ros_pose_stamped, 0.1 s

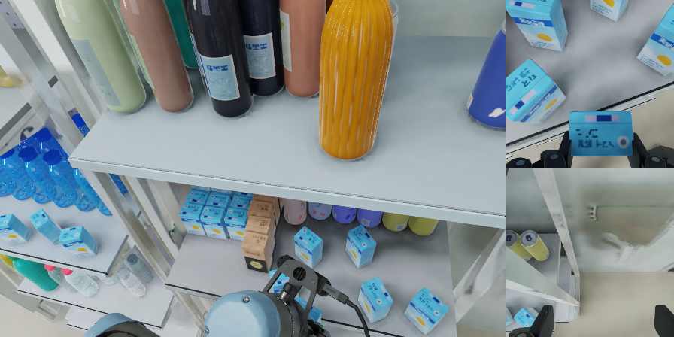R 377 -347 418, 48 -2 -88, -1 -100 2, 88. L 283 60 85, 37 -15 -91, -37 -93 1, 50. Camera 72 10 757, 61 26 -75, 25 -96 -12
right_pose: {position: {x: 0.3774, y: -0.3471, z: 0.4177}, orientation: {x: 0.969, y: -0.001, z: 0.247, w: 0.009}}
right_gripper: {position: 0.0876}
left_pose: {position: {x: 0.2831, y: 0.0599, z: 0.0847}, orientation: {x: 0.961, y: -0.183, z: 0.202, w: 0.041}}
left_gripper: {position: 0.0496}

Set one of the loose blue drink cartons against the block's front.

left_pose: {position: {x: 0.2842, y: 0.1165, z: 0.0926}, orientation: {x: 0.968, y: -0.140, z: 0.204, w: 0.032}}
left_gripper: {position: 0.0094}
